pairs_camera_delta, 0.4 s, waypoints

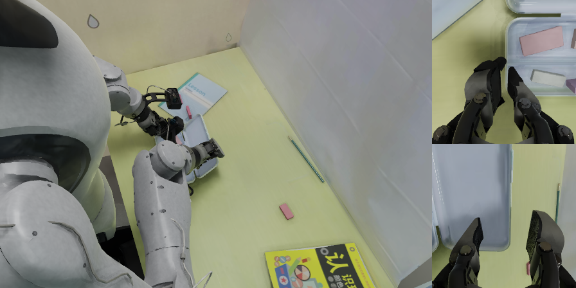R -12 27 938, 45 -8 89, 71 -57 -41, 53. L -173 -37 1050, 37 43 82, 30 78 -54, 2. Camera 859, 0 -57 -82

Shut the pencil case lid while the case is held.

R: position x=-2 y=+4 z=+3 rotation rx=-2.4 ry=-6.3 rz=+4.5 grip=+1 | L: rotation rx=+0.1 ry=+0.0 rz=+0.0 grip=-2
